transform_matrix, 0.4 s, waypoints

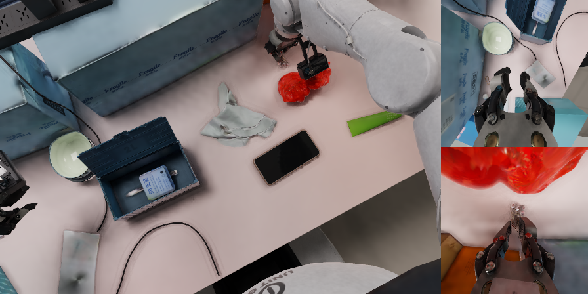R 535 -318 16, -1 0 -100, -6 100 0, 15. L 429 340 208, 10 -42 -90, -97 -23 0, 20. Camera 238 11 919, 15 -8 -98, -46 -89 0
right matrix: -0.998 -0.058 -0.014 0.535 -0.058 0.998 0.002 -0.318 0.014 0.003 -1.000 0.016; gripper: 0.015
left matrix: 0.213 -0.972 0.098 0.429 -0.876 -0.234 -0.422 0.340 0.433 0.004 -0.901 0.208; gripper: 0.020

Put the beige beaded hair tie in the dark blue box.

right matrix: -0.998 -0.061 0.002 0.506 -0.061 0.997 0.055 -0.254 -0.006 0.055 -0.998 0.076; gripper: 0.000
left matrix: 0.213 -0.972 0.098 0.429 -0.876 -0.234 -0.422 0.340 0.433 0.004 -0.901 0.207
